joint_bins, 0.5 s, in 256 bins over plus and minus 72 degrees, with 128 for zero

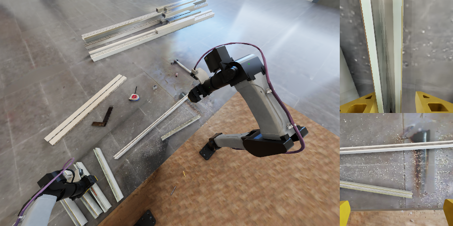R joints -13 77 97 -84 -5 -11, 269 -361 314, 44 -1 -90, -3 -100 0, 92. L joints 13 114 77 -54 0 5, 349 387 33, -1 0 -100, 12 -99 0, 31. Camera 128 -32 729, 32 -30 -90, -68 -74 0

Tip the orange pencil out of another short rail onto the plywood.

128 128 128 128 128 128 254 128 123 135 117 128 128 0
